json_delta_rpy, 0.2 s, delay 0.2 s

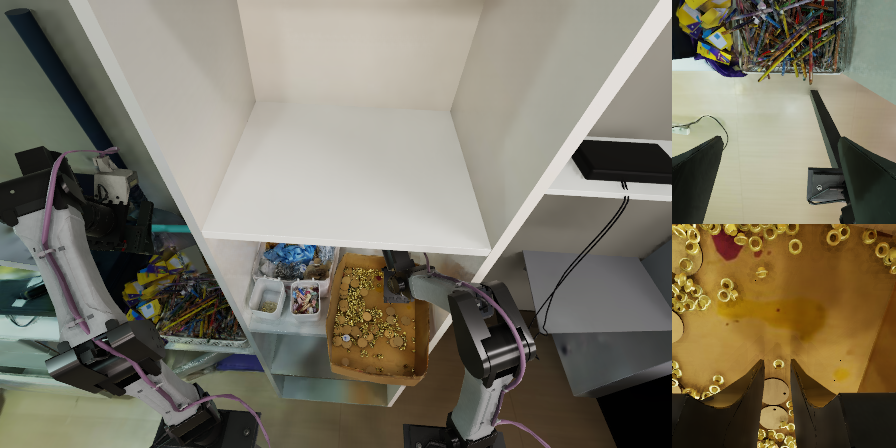R 366 -152 28, 45 2 -89, 4 -100 0, 19. L 273 447 351, 50 3 -86, 0 -100 -4, 87. Camera -93 0 899, 64 3 -77, 7 -100 2

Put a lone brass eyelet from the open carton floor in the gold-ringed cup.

{"right": {"position": {"x": -3.3, "y": -1.1, "z": -5.9}, "rotation": {"roll": -0.4, "pitch": 1.0, "yaw": 0.0}}}
